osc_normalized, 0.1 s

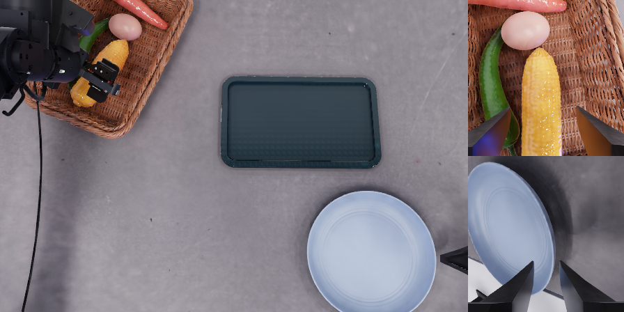R 171 -316 58, 6 59 -81, -12 -80 -59, 24. L 474 227 72, 38 -24 -89, -53 -85 0, 61. Camera 135 8 752, 27 0 -96, 0 -100 1

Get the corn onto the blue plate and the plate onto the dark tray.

[0.005, 0.023, -0.045, 0.000, 0.000, 0.000, 0.46, 0.000, -0.001, -0.046, 0.000, 0.000, 0.000, -0.39]
